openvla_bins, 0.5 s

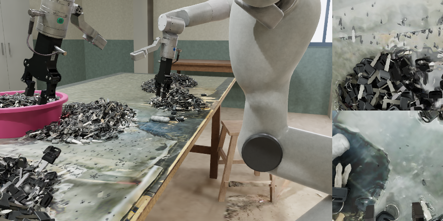R -19 -68 1185, -16 96 21, -52 -27 81, 36. L -278 -37 664, -36 87 34, 79 47 -38, 36. Camera 294, 1 -97 -23

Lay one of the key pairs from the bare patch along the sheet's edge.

158 133 144 117 194 146 130 128 128 128 128 128 128 130
